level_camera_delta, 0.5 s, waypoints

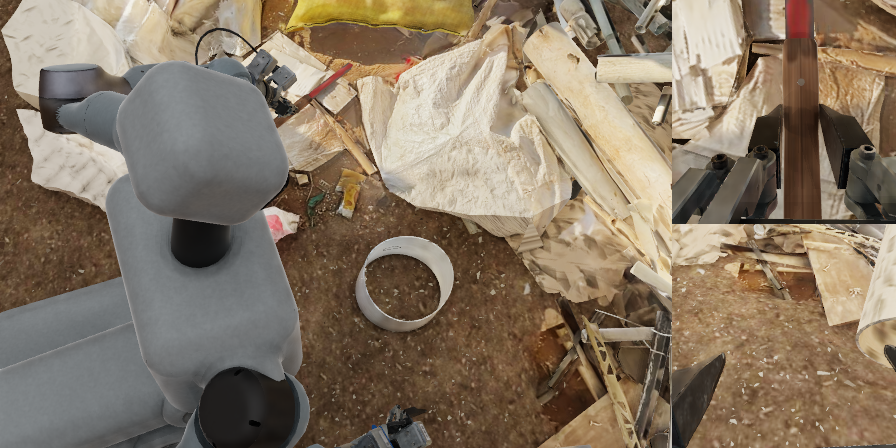R 188 1501 377, 73 58 36, 45 -1 -89, 101. L -100 1604 1177, 41 83 39, 69 0 -72, 23. Camera 1726, 0 88 47, 100 0 0

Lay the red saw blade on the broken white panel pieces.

L468540619500497501477
